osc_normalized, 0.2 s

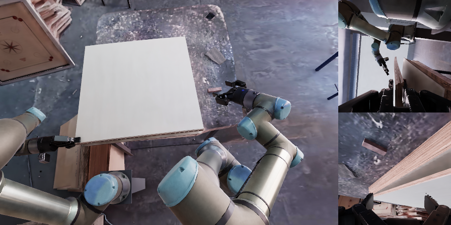R 423 -262 191, 62 48 -62, -62 79 0, 88. L 221 428 130, 5 -100 3, -11 -4 -99, 16. Camera 19 6 1012, 34 -2 -94, -6 -100 0

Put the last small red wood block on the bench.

[0.000, 0.000, 0.000, 0.000, 0.000, 0.000, -1.00, 0.044, 0.004, 0.250, -0.008, 0.113, 0.007, 1.00]
